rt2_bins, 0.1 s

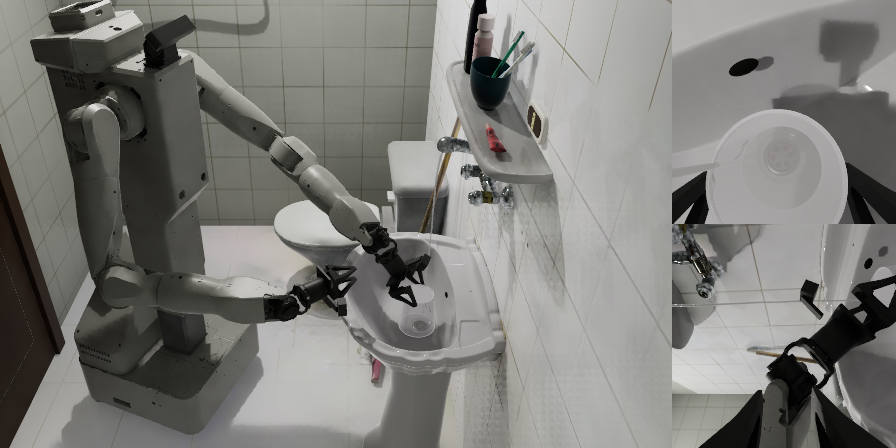R 717 -137 277, 59 81 5, 0 7 -100, 33. L 860 32 122, 65 2 -76, 1 -100 -1, 89. Camera 1200 -1403 1368, -32 76 -56, 92 39 0

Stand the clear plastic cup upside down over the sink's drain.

0 128 128 128 128 128 128 160 123 125 136 127 128 127 0
